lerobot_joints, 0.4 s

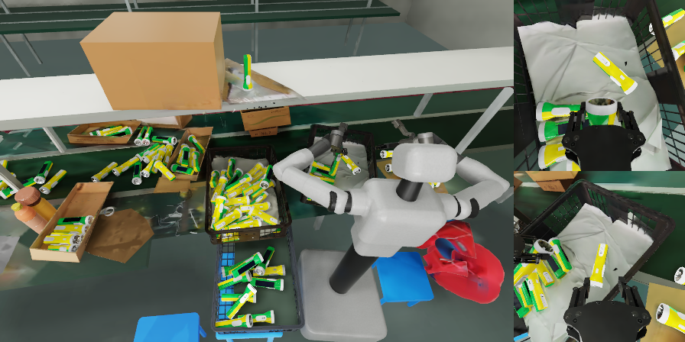R joints 74 57 -71 -99 100 48 -9, 536 -133 219, 52 53 -67, 56 -80 -21, 50. L joints -71 44 70 -101 -122 47 47, 520 75 174, 48 -36 -80, -42 -90 15, 51. Camera -573 515 1195, 67 3 -74, 5 -100 1
{"right_j1.pos": 74.0, "right_j2.pos": 57.3, "right_j3.pos": -71.2, "right_j4.pos": -99.3, "right_j5.pos": 99.7, "right_j6.pos": 48.0, "right_j7.pos": -8.9, "right_grip.pos": 68, "left_j1.pos": -71.0, "left_j2.pos": 44.2, "left_j3.pos": 70.2, "left_j4.pos": -100.9, "left_j5.pos": -121.9, "left_j6.pos": 47.5, "left_j7.pos": 46.7, "left_grip.pos": 71}

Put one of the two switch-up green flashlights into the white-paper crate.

{"right_j1.pos": 74.0, "right_j2.pos": 57.3, "right_j3.pos": -71.2, "right_j4.pos": -99.3, "right_j5.pos": 99.7, "right_j6.pos": 48.0, "right_j7.pos": -8.9, "right_grip.pos": 70, "left_j1.pos": -71.3, "left_j2.pos": 33.5, "left_j3.pos": 76.1, "left_j4.pos": -92.1, "left_j5.pos": -124.6, "left_j6.pos": 44.0, "left_j7.pos": 51.9, "left_grip.pos": 14}
